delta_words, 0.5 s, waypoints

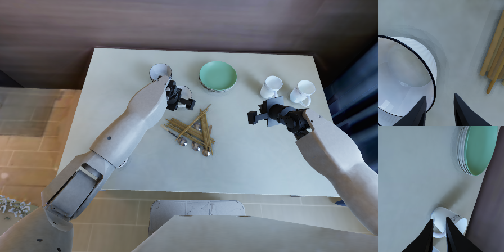R 302 659 364, -18 76 62, -20 -65 74, 14. L -61 770 440, 7 97 22, -34 23 -91, 30. Base. Head 0 67. Camera 841, 1 92 39, 100 -1 0

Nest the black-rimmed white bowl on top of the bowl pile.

R tipaway 0 open 1 L right 3 down 19 away 5 tipaway 0 open 1 E500501
